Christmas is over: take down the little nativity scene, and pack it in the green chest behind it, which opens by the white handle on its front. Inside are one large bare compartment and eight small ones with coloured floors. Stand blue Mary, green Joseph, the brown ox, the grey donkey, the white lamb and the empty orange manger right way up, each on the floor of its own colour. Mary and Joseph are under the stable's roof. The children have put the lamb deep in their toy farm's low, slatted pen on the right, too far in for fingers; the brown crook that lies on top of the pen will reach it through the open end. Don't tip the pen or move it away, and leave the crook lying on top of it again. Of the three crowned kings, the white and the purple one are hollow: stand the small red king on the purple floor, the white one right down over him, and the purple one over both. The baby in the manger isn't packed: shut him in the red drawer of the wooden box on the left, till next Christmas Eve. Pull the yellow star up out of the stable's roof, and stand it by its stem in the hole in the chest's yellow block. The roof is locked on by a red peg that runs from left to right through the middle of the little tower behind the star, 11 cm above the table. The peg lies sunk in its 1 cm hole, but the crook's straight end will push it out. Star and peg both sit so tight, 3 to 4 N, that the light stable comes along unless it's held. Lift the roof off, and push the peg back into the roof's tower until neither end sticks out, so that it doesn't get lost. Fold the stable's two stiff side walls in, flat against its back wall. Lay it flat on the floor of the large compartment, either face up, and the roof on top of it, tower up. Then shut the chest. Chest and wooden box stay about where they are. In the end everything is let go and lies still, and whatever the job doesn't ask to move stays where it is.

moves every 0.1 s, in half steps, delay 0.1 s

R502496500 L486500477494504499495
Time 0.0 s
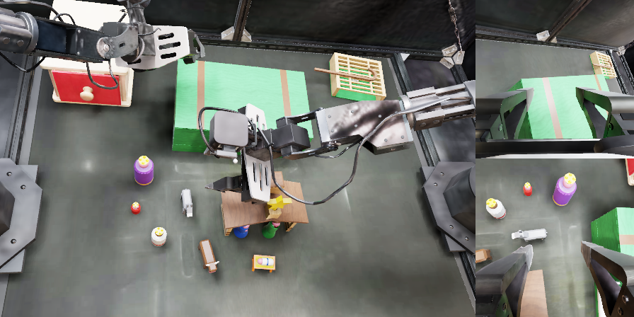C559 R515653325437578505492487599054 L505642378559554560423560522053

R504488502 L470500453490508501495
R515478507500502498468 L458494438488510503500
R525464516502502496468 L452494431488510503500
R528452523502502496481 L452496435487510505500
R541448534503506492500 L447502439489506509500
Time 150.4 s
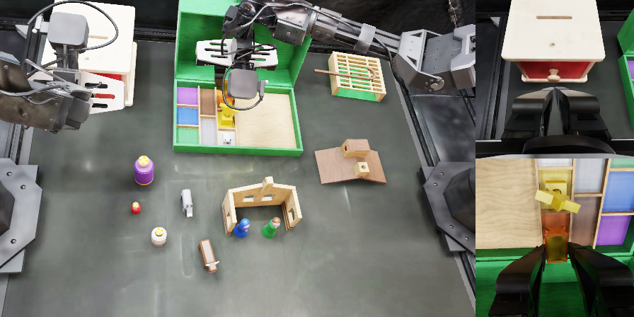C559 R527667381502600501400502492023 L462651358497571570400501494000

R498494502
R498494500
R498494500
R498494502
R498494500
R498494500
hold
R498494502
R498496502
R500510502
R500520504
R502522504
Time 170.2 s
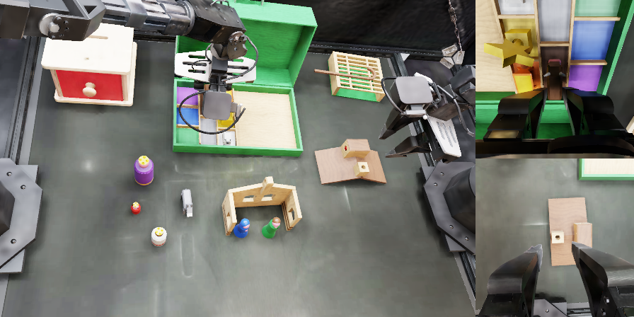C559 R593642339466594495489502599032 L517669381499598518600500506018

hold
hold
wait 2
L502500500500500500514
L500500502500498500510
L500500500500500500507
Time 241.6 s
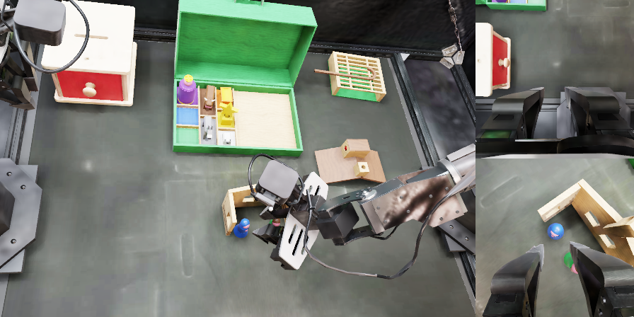C559 R539662306453586519540502591028 L451628335537593504491500600025

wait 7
R492492495500498502500
R484484495498500504500
R482500498
R480520502500500502500
R477532510
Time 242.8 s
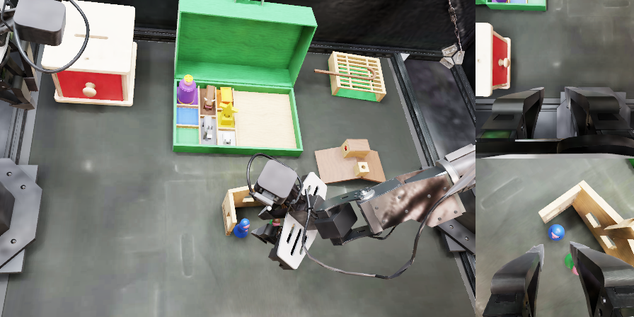C559 R538663306453587519541502591028 L451628335537593504491500600025

R475528510
R479518508
R479512506
R482512502
R482510502
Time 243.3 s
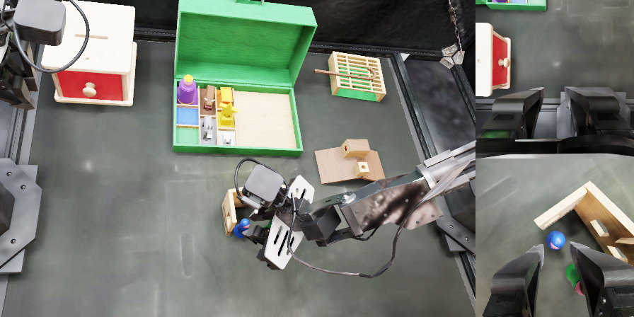C559 R536669308454587519541501591028 L451628335537593504491500600025

R482508502
R484504503
R486498503
R488494499
R490494501
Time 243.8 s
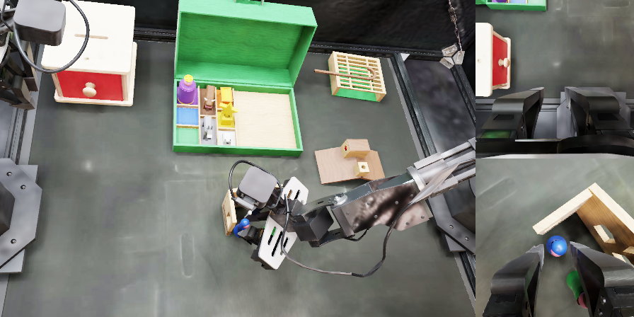C559 R534672308454587519541501591028 L451628335537593504491500600025

R490494501
R494498499
R502502502500500500500
R504504502
R504504502
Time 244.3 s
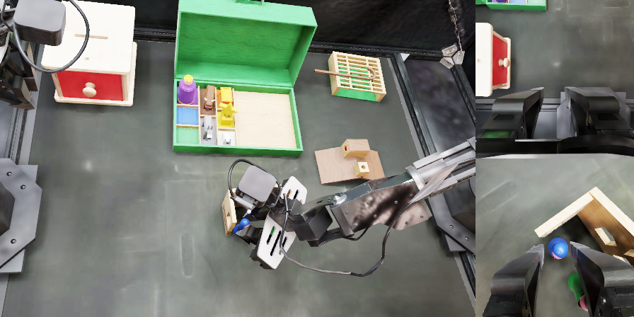C559 R533671308453586519541502591028 L451628335537593504491500600025

R504504502
R504504502
R504504502
R504504502
R504504502
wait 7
R500500500500500500480
R498498498500500500480
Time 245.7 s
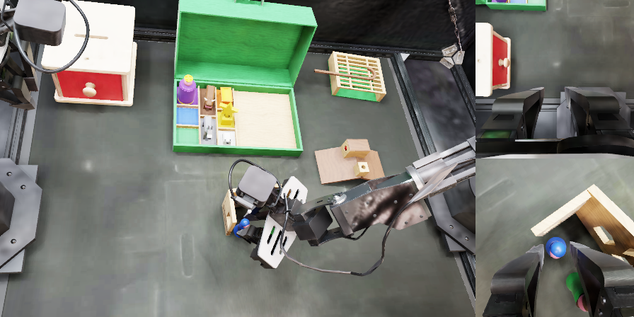C559 R534672309454586519541502591023 L451628335537593504491500600025

R500500500500500500490
R500500500500500500492
R500500500500500500492
R500498500500500500492
R500472500
R500444500
R494430501
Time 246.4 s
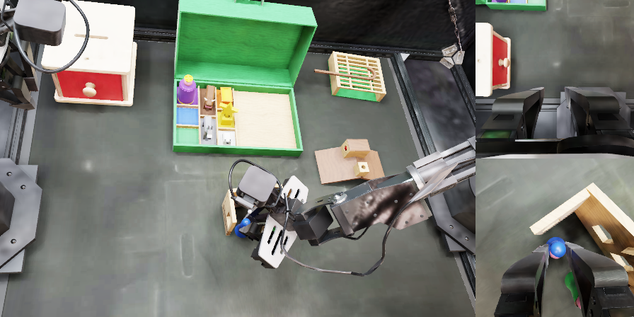C559 R535671309455587520541500591017 L451628335537593504491500600025

R488426501497502506490
R485434507497502506490
R483436510497504506490
R483436510497504506490
R485438513499504506490
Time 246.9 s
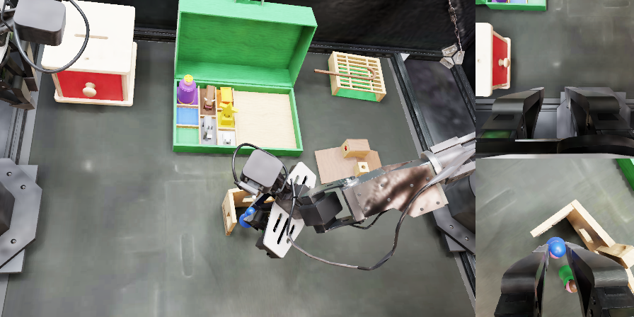C559 R534662310456588520541500591017 L451628335537593504491500600025

R485438511499502506490
R485438511497502506490
R485438511497504506490
R485438513497504506490
R485438511499504506490
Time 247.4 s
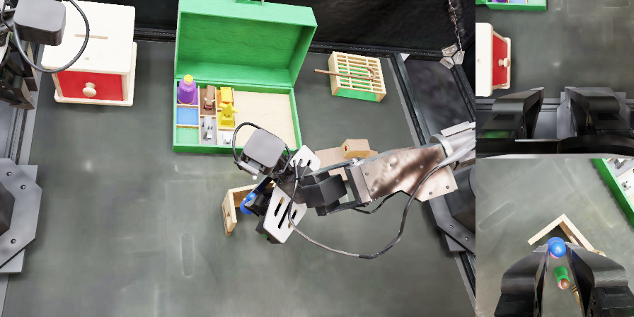C559 R533653314457588521544500590017 L451628335537593504491500600025

R485438513499502506490
R485436513499502506490
R485438515497504506490
R479438526497506508490
R477438534499508508490
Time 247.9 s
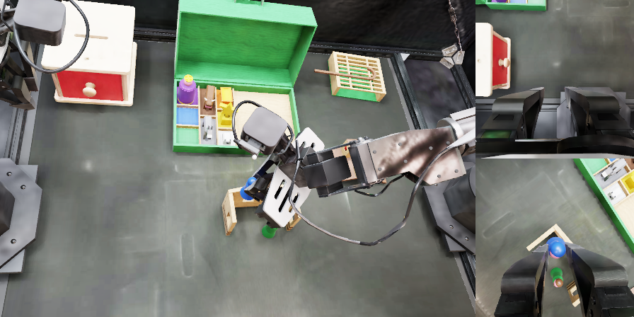C559 R531645317458588523546500589017 L451628335537593504491500600025

R469442553499512508490
R464454565499514506490
R461464573500514504490
R459490575500516502490
R459504573500516502490
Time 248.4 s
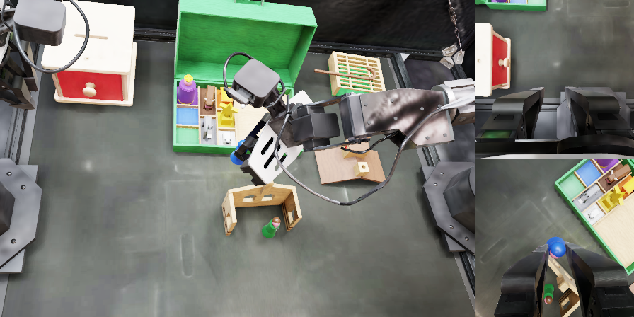C559 R525638330458587527554501584017 L451628335537593504491500600025

R459514573500514504490
R471506548500508504490
R472512546500508504490
R465518551500510504490
R460526559500512504490
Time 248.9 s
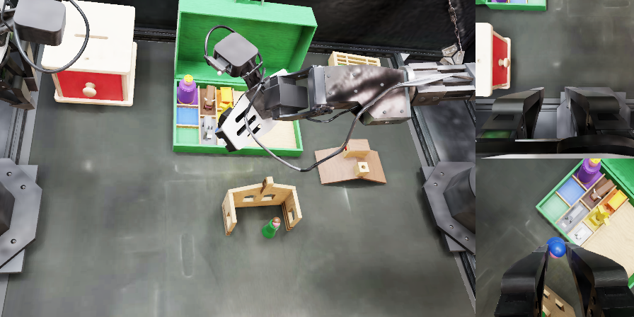C559 R520642343461587530562501578017 L451628335537593504491500600025

R471512550502510504490
R471514550502510504490
R465518551500510504490
R463526557500512504490
R464528565500514504490
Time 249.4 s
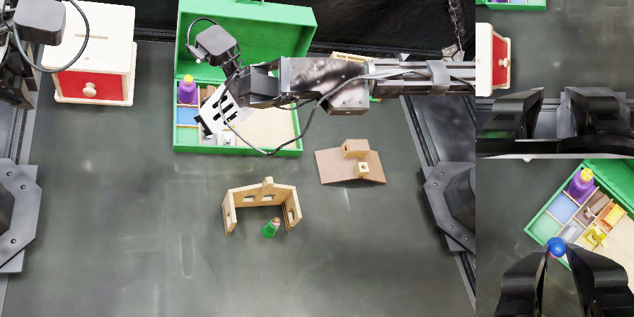C559 R514650354464587533568500574017 L451628335537593504491500600025

R466524559499512506490
R469520549499510506490
R474510538499508506490
R477508526499506506490
R480508518499504506490
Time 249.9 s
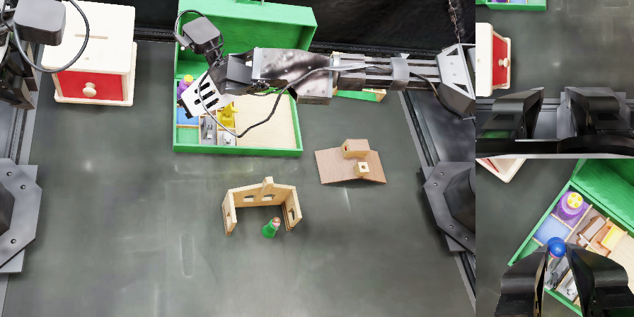C559 R510658365467587536573500568017 L451628335537593504491500600025

R483504512501504506490
R485500509499504506490
R487498507
R487498505
R488498503
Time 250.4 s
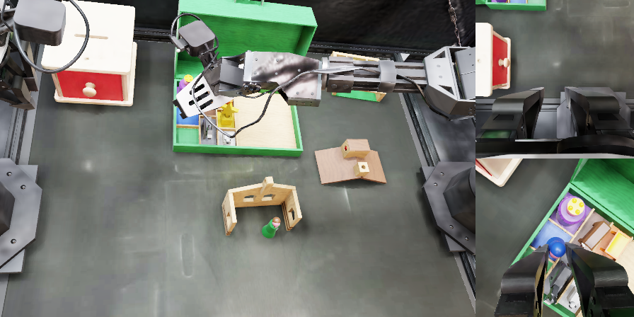C559 R508662368467587536574500567017 L451628335537593504491500600025

R490502503
R492498503
R494494503
R494490501
R496490502
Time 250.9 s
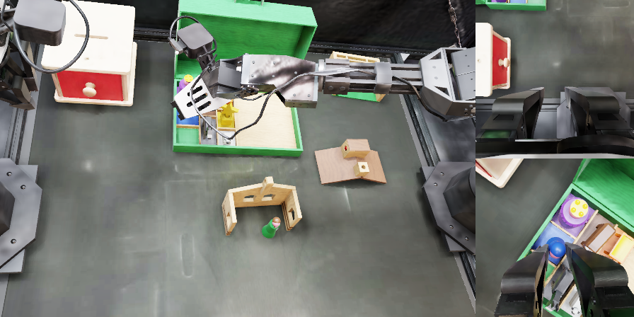C559 R507664368466587536574501567017 L451628335537593504491500600025

R496490502
R496490502
R496490504
R496492502
R498492500
R498492502
R496492500
R496494498
R498494498
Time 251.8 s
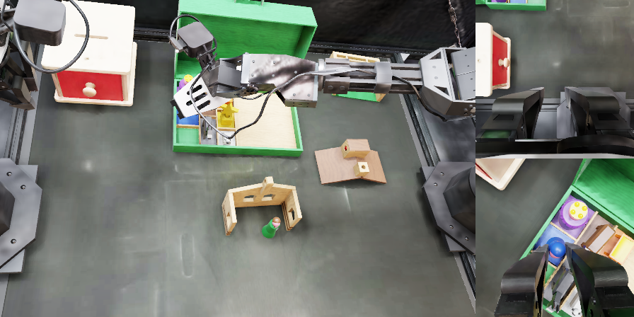C559 R507663368466587536575502566017 L451628335537593504491500600025

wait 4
R500496500
hold
hold
R500510500
R500520500
R500526500
R504526500
R506534499
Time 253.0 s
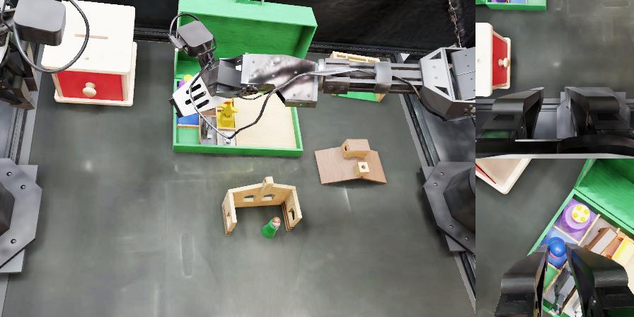C559 R506663368464586537575504566017 L451628335537593504491500600025

R508540497
R508544499501500494490
R510546499501500494490
R508550499501498492490
R510546499499498492490
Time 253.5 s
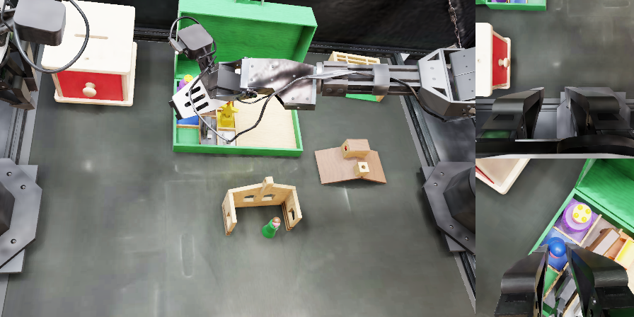C559 R506665369463585537575504566017 L451628335537593504491500600025

R510540497499500492490
R508530497
R508530497
R508528499
R508530499
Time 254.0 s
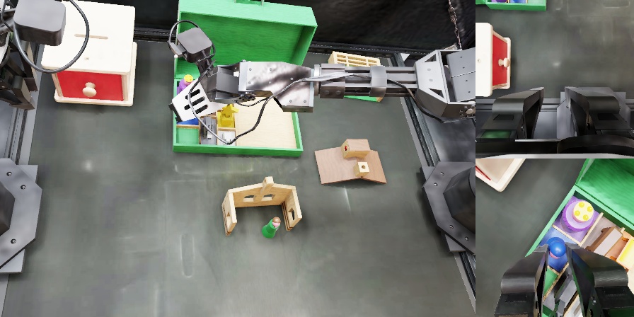C559 R506667369464586537575503566017 L451628335537593504491500600025

R506522497
R506516501
R502508500
R502504500
hold
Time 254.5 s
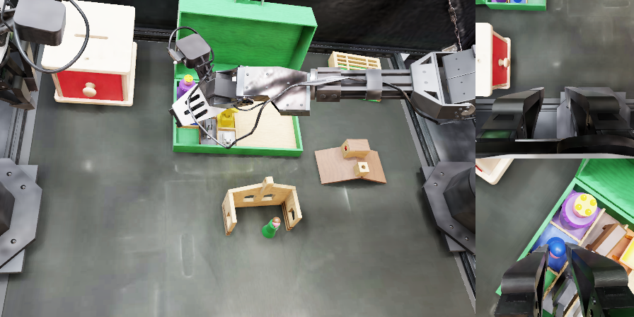C559 R507670368466586537575502566017 L451628335537593504491500600025

hold
hold
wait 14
R500500500500500502514
R498498498500498502511
R498496502500500502507
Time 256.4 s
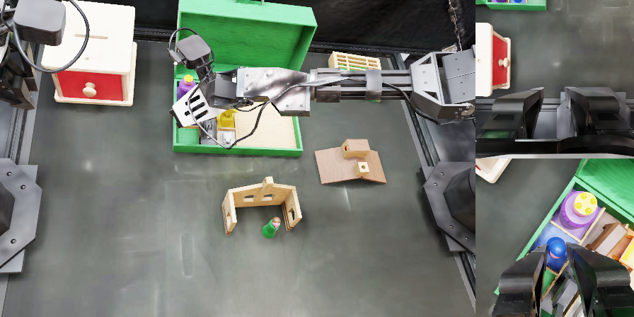C559 R507671368466586537575501566020 L451628335537593504491500600025

R498494500
R500496500
R498496500
R505468494
R510440483500500504500
R512436483
R515436471
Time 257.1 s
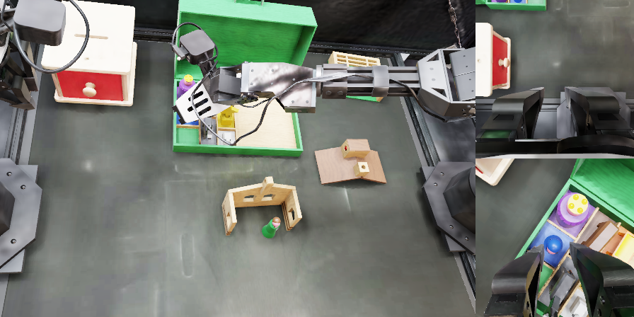C559 R508666368465586537576502565027 L451628335537593504491500600025

R519438464
R515456469 L523508492495492506510
R504478478 L546514484491482511510
R516484483500494498500 L569520474491484515506
R532476485498490496500 L575522473492482517500
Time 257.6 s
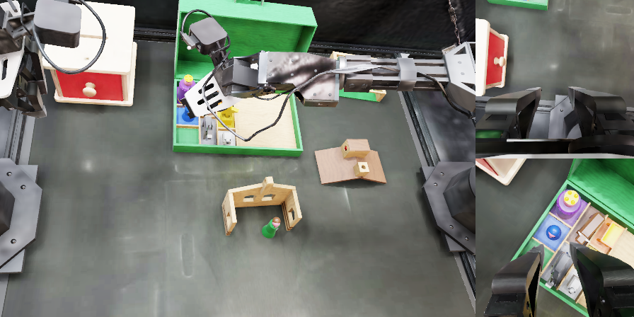C559 R511657364465586537575503566027 L455629333534594503481504598034

R536466481498488496500 L570518476495482516500
R544464478499484494500 L572514481499482514500
R557466475499482492500 L574514483501480514500
R565464476499480490500 L578514479503480514500
R546476482499486492500 L553506487503488508500
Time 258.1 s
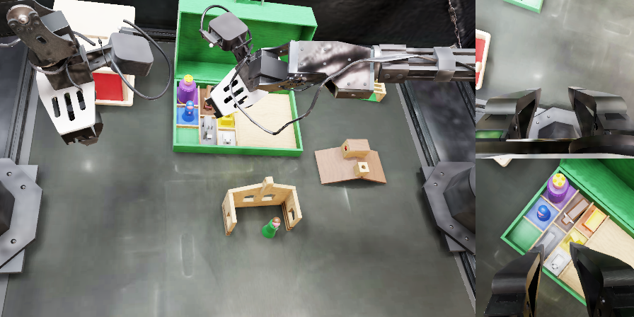C559 R520650362465588533569501572027 L470634327522597501465507593034

R548486480497484492500 L553506487505488507500
R558492477497480492500 L563508490507482507500
R568488476497478492500 L578512479509482507500
R548492482499486494500 L558506485508490505500
R550498485497484494500 L557504487510488501500
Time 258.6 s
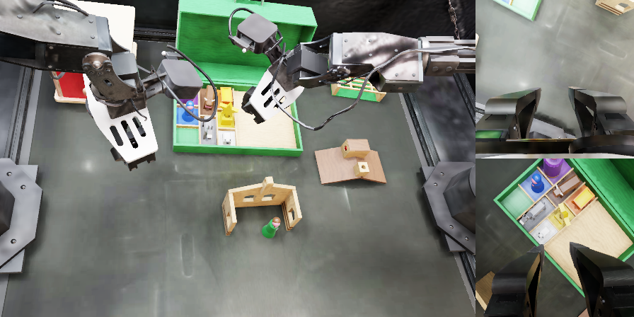C559 R533644357465590526557498582027 L485639322512599505451502587034

R562502482497480492500 L566506486512482501500
R570500478497478492500 L578508479514482501500
R551502487499486494500 L560502483510490499500
R552506485497484494500 L560502485510490497500
R562510484497480492500 L568502486514486495500
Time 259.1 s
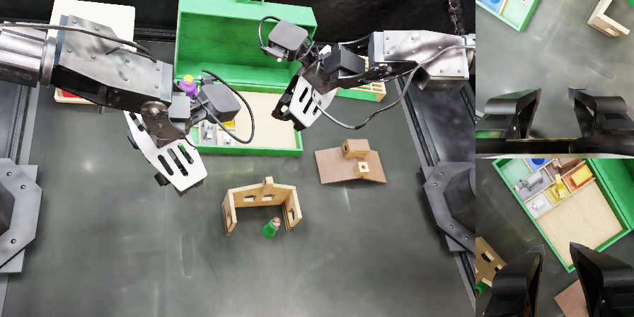C559 R545642353466592521545497589027 L498642318508599512440495580034

R570508480497478494500 L580506479517486494500
R549510487497484494500 L560500483513492493500
R551512487497484494500 L560500483513492491500
R562512484497482494500 L568502484513488489500
R570512478497478494500 L580504479515488485500
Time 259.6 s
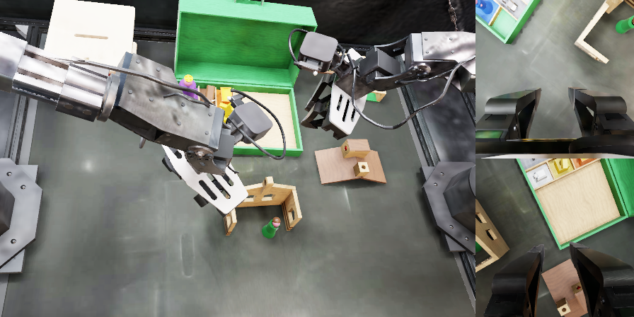C559 R556641349465593515532497595027 L509646314507598520432490572034

R550512485496484496500 L560496483513492487500
R552516485496484496500 L562496484511492485500
R560518483495480493500 L572496483512492481500
R570514480495478493500 L582500480514490479500
R552516485497486494500 L562494482512494483500
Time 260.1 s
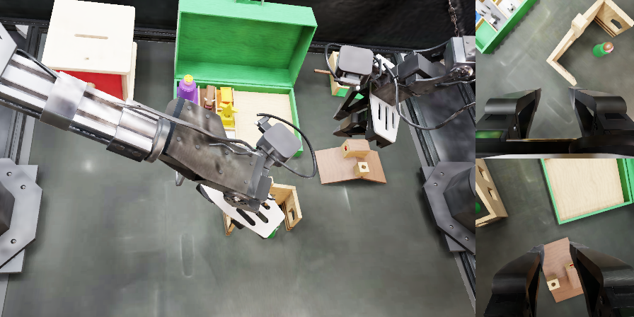C559 R571640345464593507515498599027 L525651309512595529423490563034

R552516483496484496500 L562494484510496483500
R556518481496480496500 L566492484508496479500
R558518481494482495500 L568492482508496477500
R550518485495486493500 L558490483508496481500
R533518489495492493500 L541484490505498484500
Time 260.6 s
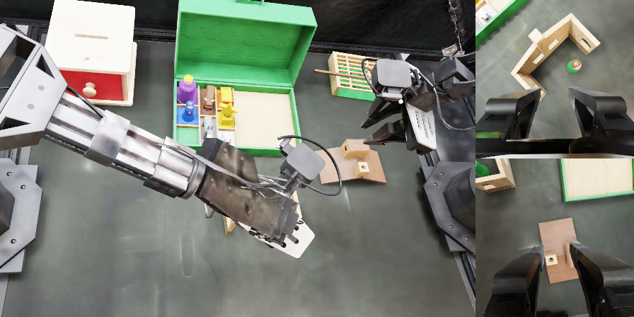C559 R583639341463593502501498600027 L538655305519592535419495558034

R527522490497492494500 L532486497505500488500
R525524492497492492500 L528488503503500488500
R523524490495492491500 L524492504503502490500
R521522492495494491500 L520488504503502490500
R519522494495494491500 L519486508503500490500
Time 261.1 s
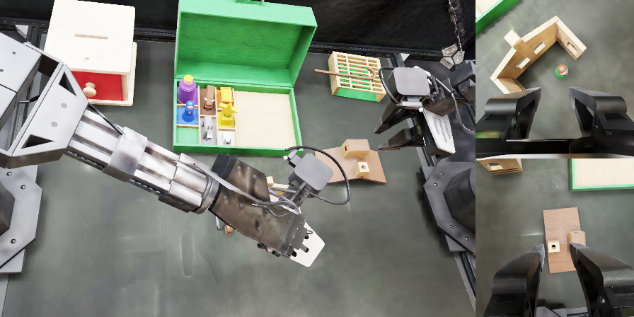C559 R589640340463593498494499600027 L542658304523591536418498557034

R517522494497494492500 L519486508503500490500
R517522494495496491500 L519486508503500492500
R517520494495496491500 L519484510505500492500
R511520495497498492500 L515480507503500492500
R504520496497498492500 L511476507503500492500
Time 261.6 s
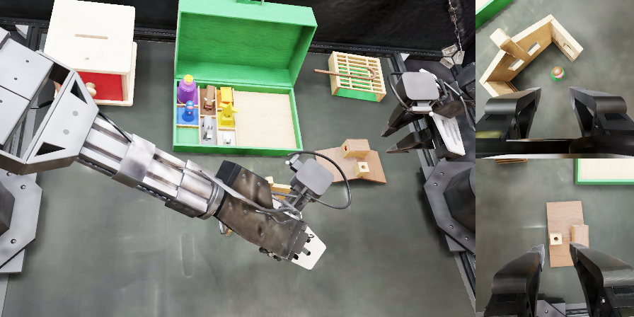C559 R593640339463593497490500599027 L544661304524590537418498557034

R502520498497500494500 L510474505503500492500
R500518498497500494500 L509474507503500492500
R500520496497500494500 L509474507503500492500
R498520496497500494500 L507474507503500494500
R500516498497500494500 L508474505
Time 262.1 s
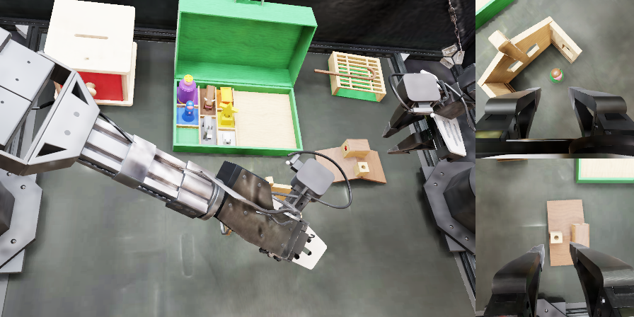C559 R593641339464593496490500599027 L545661304524590537418499557034

R498508498 L506478505
R500506500 L504482502
L502488502
L502494502
hold
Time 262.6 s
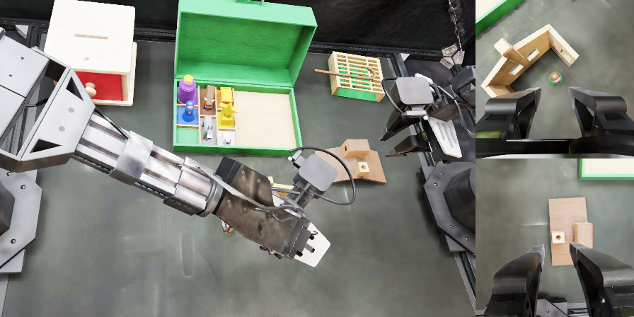C559 R593642338466594495490502599027 L546658304526589538418500557034

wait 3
L505510507
L511518513
L508532519
L502544518502500504500
L497550514501500506500
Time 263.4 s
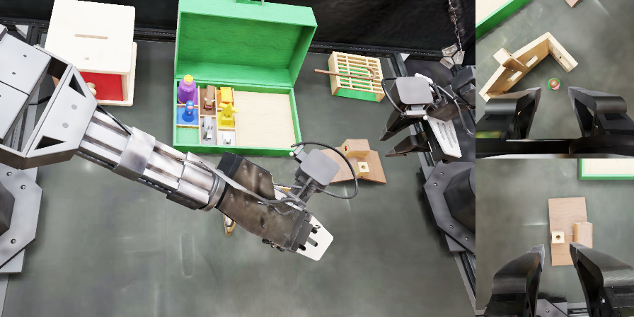C559 R593643338466594495490502599027 L548659307528588537418502557034

L495550510501500508500
L493548507501500508500
L493544509501500506500
L493540507
L491538507
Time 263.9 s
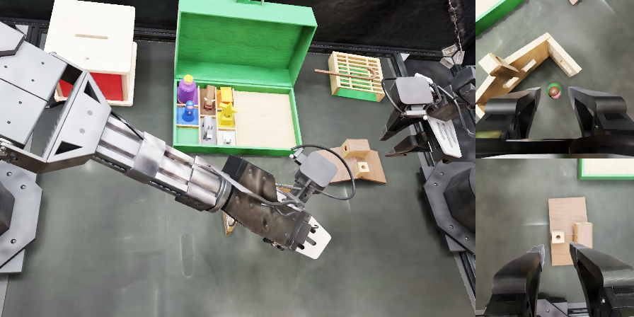C559 R593643338466594495490502599027 L549664308528588538418501557034

L490534503501500506500
L490528503501500506500
L488526501499500506500
L486526501499500506500
L492522499
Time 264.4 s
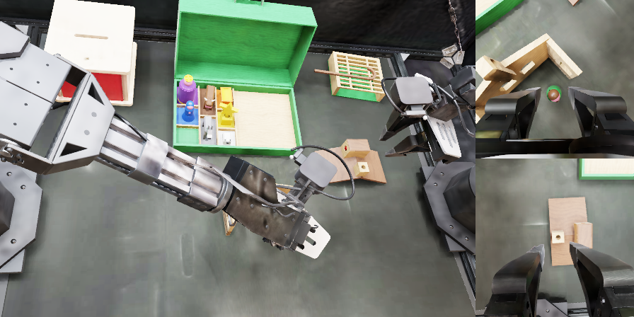C559 R593643338466594495490502599027 L549665309528588538418502557034

L496518498500500504500
L496514498
L498510500
L496510500
L498510500
L498508500
L498510500
L496510502
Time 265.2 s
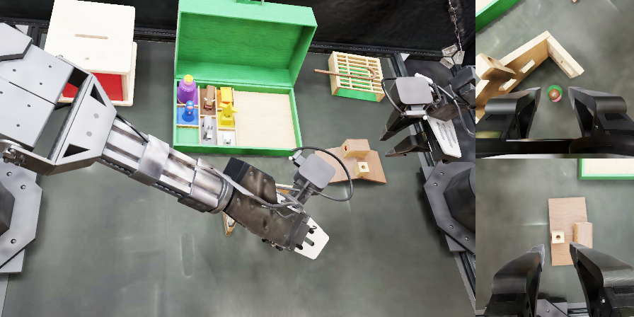C559 R593643338466594495490502599027 L549666309528588538418501557034

L498506502
L498504502
L496504500
L498504496
hold
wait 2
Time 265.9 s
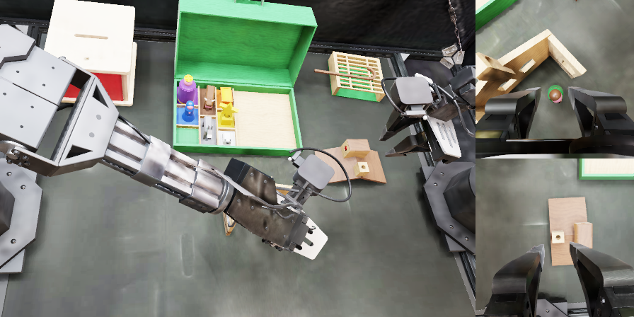C559 R593643338466594495490502599027 L549667309527589538418501557034

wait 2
L500498500500500500474
L500500500500500500474
L500498500500500500486
L500498500500500500491
L500500500500500500491
